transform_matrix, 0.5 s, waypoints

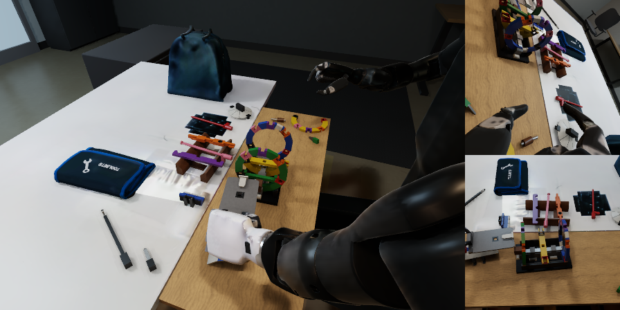R 361 -260 180, 58 67 -45, 71 -16 68, 41, tips 9 87 177, 9 147 190, -6 89 119, -24 94 123, -44 99 121. L 442 261 106, 13 -76 -63, 99 17 0, 29, tips -14 100 176, -12 153 179, 3 103 116, 23 104 115, 41 111 118. Camera 312 608 570, 28 -72 -63, -93 -36 0
right matrix: -0.387 0.714 0.583 0.361 0.720 -0.161 0.675 -0.260 0.576 0.681 -0.452 0.180; gripper: 0.041; thumb: 0.009 0.087 0.177; index: 0.009 0.147 0.190; middle: -0.006 0.089 0.119; ring: -0.024 0.094 0.123; little: -0.044 0.099 0.121
left matrix: -0.108 0.985 0.134 0.442 0.624 0.172 -0.762 0.261 -0.774 0.001 -0.633 0.106; gripper: 0.029; thumb: -0.014 0.100 0.176; index: -0.012 0.153 0.179; middle: 0.003 0.103 0.116; ring: 0.023 0.104 0.115; little: 0.041 0.111 0.118

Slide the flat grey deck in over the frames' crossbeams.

right matrix: -0.388 0.715 0.582 0.361 0.720 -0.160 0.676 -0.260 0.576 0.681 -0.452 0.180; gripper: 0.044
left matrix: -0.064 0.993 0.094 0.419 0.628 0.113 -0.770 0.260 -0.776 0.010 -0.631 0.109; gripper: 0.000
